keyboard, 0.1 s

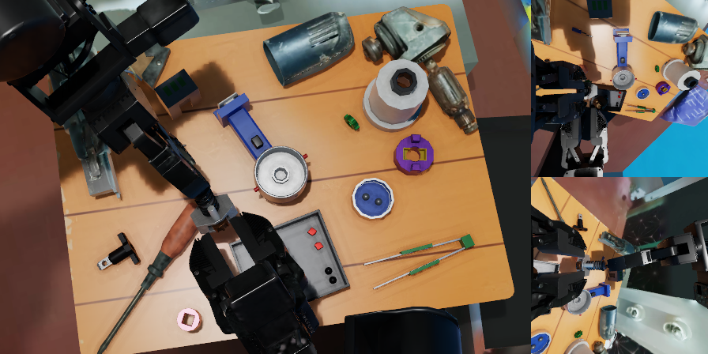R -48 875 105, -41 58 71, 86 -2 51, 27. L -86 861 171, 48 80 -36, 42 -57 -71, 7. Camera 1016, 0 98 19, 100 0 0

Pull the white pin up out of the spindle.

R> a1 f2 w3 x1 L> x7
